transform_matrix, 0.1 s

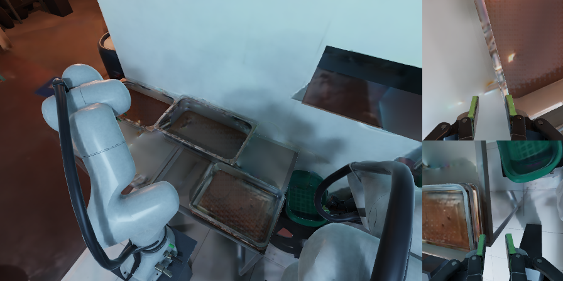R 369 -277 251, 13 37 -92, -3 -93 -38, 30. L 446 818 143, 28 -6 -96, 93 -22 29, 40. Camera -90 -27 1066, 53 28 -80, 46 -89 0
right matrix: 0.991 -0.029 0.129 0.369 -0.075 -0.926 0.371 -0.277 0.108 -0.377 -0.920 0.251; gripper: 0.030
left matrix: 0.230 0.931 0.282 0.446 0.973 -0.223 -0.059 0.818 0.008 0.288 -0.958 0.143; gripper: 0.040

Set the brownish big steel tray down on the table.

right matrix: 0.991 -0.030 0.129 0.369 -0.076 -0.926 0.370 -0.277 0.108 -0.376 -0.920 0.251
left matrix: 0.096 0.942 0.321 0.456 0.995 -0.089 -0.036 0.862 -0.006 0.323 -0.947 0.130
